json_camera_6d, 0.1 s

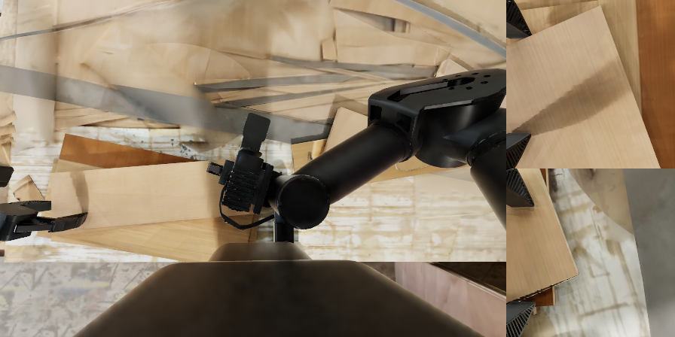R -51 20 532, -14 2 99, 94 30 13, 103. L -520 122 520, 7 6 100, 96 28 -9, 103. Camera 561, 2 -5 -100
{"right": {"position": [-0.051, 0.020, 0.532], "rotation": [0.296, -0.953, 0.065, 0.944, 0.303, 0.128], "gripper": 0.103}, "left": {"position": [-0.520, 0.122, 0.520], "rotation": [0.281, -0.959, 0.043, 0.957, 0.276, -0.086], "gripper": 0.103}}

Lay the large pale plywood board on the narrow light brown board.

{"right": {"position": [-0.054, 0.016, 0.529], "rotation": [0.287, -0.957, 0.048, 0.947, 0.291, 0.138], "gripper": 0.103}, "left": {"position": [-0.517, 0.126, 0.520], "rotation": [0.281, -0.958, 0.051, 0.956, 0.275, -0.097], "gripper": 0.103}}
